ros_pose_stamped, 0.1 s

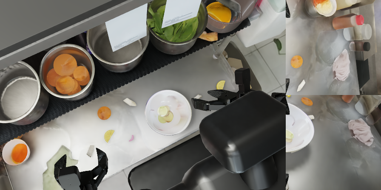R 261 -103 136, 61 46 -65, 4 -83 -55, 95. L 257 333 261, 76 -22 -61, -26 -97 3, 95. Camera 105 194 1273, 21 -11 -97, -45 -89 0
right_pose: {position: {x: 0.2608, y: -0.1034, z: 0.1357}, orientation: {x: -0.904, y: 0.074, z: -0.314, w: 0.279}}
right_gripper: {position: 0.0946}
left_pose: {position: {x: 0.2573, y: 0.3334, z: 0.2606}, orientation: {x: 0.890, y: -0.110, z: 0.436, w: 0.071}}
left_gripper: {position: 0.0946}

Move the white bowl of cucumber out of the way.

right_pose: {position: {x: 0.2444, y: -0.0980, z: 0.1246}, orientation: {x: -0.918, y: 0.083, z: -0.257, w: 0.290}}
